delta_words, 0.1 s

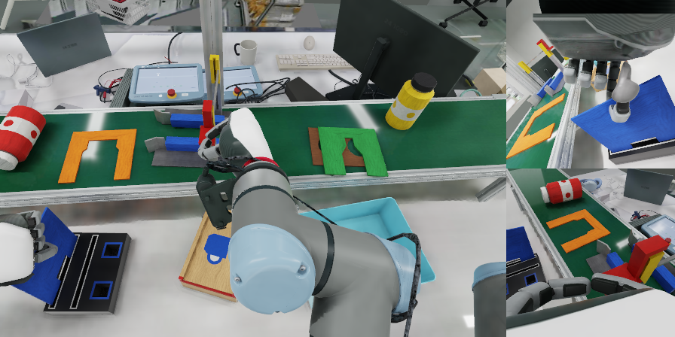R -68 449 369, -79 48 39, 44 0 90, 0, tips -24 112 197, -22 128 202, -33 93 138, -54 91 136, -77 93 132. L -439 637 214, -9 90 44, 100 6 7, 3, tips 4 119 189, 7 138 192, 21 107 130, 41 110 127, 63 116 119. Camera 825, 4 83 56, 100 -5 0

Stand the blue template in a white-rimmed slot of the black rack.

Rt500500500i500499499m500500500r500500500 L right 1 down 5 away 3 tipaway 0 close 3t500500500i500500500m500500500l500500500
